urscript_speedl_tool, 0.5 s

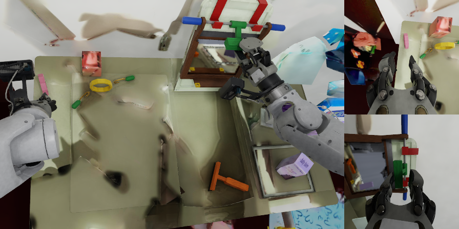R 341 600 467, -53 3 85, 4 -100 5, 40. L -173 748 321, -18 72 67, 96 0 26, 34. Camera 866, 22 90 37, 97 -24 0

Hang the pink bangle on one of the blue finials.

speedl(in_tool([0.039, -0.035, -0.119, -0.05, -0.03, 0.11]), a=5) # right
rq_move(170) # right
speedl(in_tool([0.007, 0.036, 0.059, 0.14, -0.25, -0.15]), a=5) # left
rq_move(186) # left
